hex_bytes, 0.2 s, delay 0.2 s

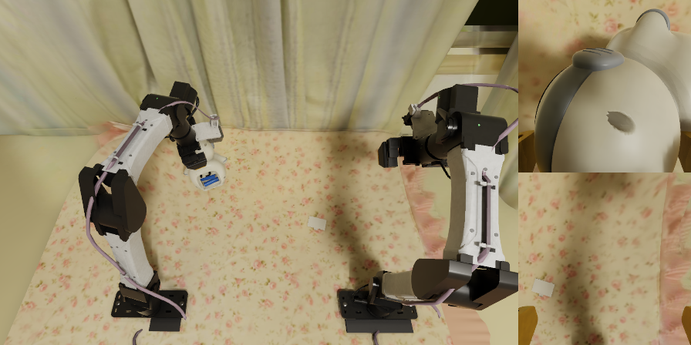R 352 579 446, -2 88 47, 100 1 3, 94. L -201 704 578, 10 95 28, 34 23 -91, 87. Camera 877, -1 82 57, 100 1 0

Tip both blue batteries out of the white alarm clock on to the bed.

8008008008008008000007DB7B887490F7DB969810
